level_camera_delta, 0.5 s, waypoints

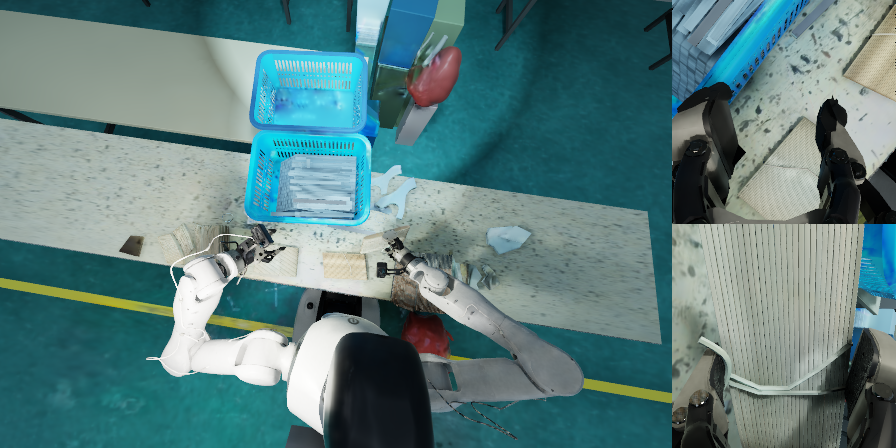R 202 878 88, -55 52 65, -9 -82 57, 86. L -209 758 75, 62 64 46, 56 7 -83, 55. Camera 1013, 0 98 18, 100 0 0

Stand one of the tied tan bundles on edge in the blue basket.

R325487477558499503459 L577522479484525522499
